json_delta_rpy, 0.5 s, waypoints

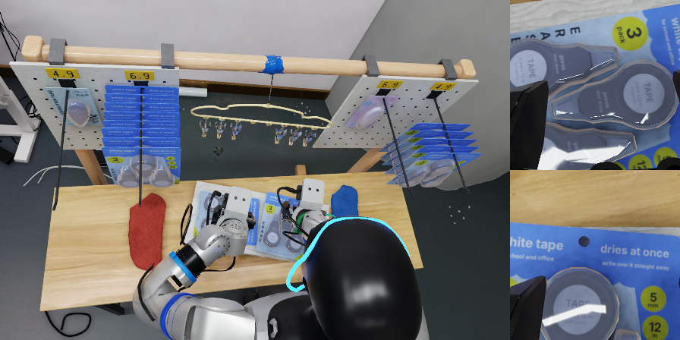R 286 -95 86, 58 -11 -80, -16 -99 3, 64. L 272 71 84, 63 -14 -76, -22 -98 0, 63. Camera -5 194 939, 41 -19 -89, -4 -98 19

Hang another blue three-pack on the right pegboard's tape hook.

{"right": {"position": {"x": -1.2, "y": 18.1, "z": -2.0}, "rotation": {"roll": 1.4, "pitch": 4.0, "yaw": 1.1}}, "left": {"position": {"x": 0.3, "y": 0.2, "z": -0.6}, "rotation": {"roll": -0.2, "pitch": 0.3, "yaw": -0.1}, "grip": 0.80}}
